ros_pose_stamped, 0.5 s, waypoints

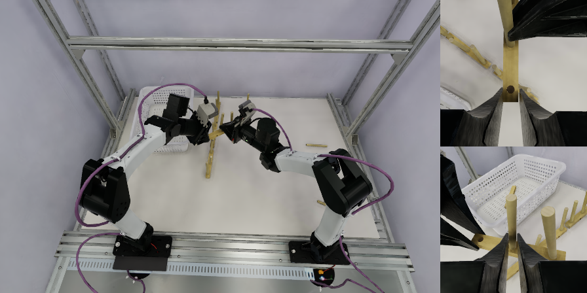R 394 38 218, 62 78 -1, 77 -61 -21, 8. L 362 98 190, 42 -66 -63, -84 -54 1, 18. Camera -181 15 928, 56 3 -83, 4 -100 -1
right_pose: {position: {x: 0.3936, y: 0.0378, z: 0.2179}, orientation: {x: -0.668, y: -0.240, z: -0.597, w: 0.373}}
right_gripper: {position: 0.0081}
left_pose: {position: {x: 0.3617, y: 0.0982, z: 0.1902}, orientation: {x: 0.794, y: -0.429, z: 0.377, w: 0.209}}
left_gripper: {position: 0.0176}

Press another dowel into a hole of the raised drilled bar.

right_pose: {position: {x: 0.3874, y: 0.0434, z: 0.2151}, orientation: {x: -0.631, y: -0.329, z: -0.615, w: 0.340}}
right_gripper: {position: 0.0000}
left_pose: {position: {x: 0.3616, y: 0.0982, z: 0.1901}, orientation: {x: 0.793, y: -0.427, z: 0.381, w: 0.206}}
left_gripper: {position: 0.0000}
